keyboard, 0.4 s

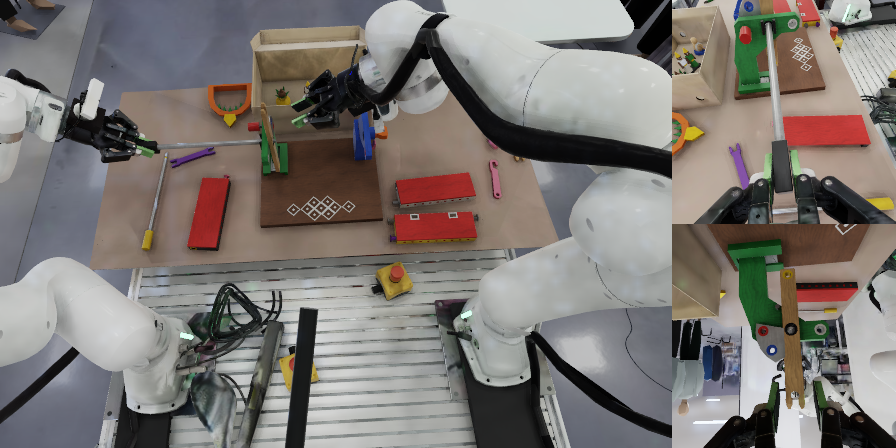R -85 671 581, -86 51 -6, 7 0 -100, 38. L -446 763 562, 77 64 3, 4 0 -100, 17. Camera 939, -1 90 43, 100 1 0

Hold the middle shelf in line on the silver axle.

R> d57 f5 s6 i1 l4 z6 L> x17
